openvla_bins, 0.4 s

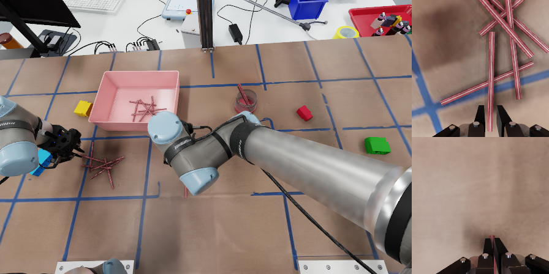R -75 105 716, 6 41 91, 100 -5 -4, 5. L -484 62 734, 6 41 91, -27 88 -38, 15. Camera 704, -5 -41 -91

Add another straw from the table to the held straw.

127 124 121 129 128 128 10 129 134 139 128 128 128 45
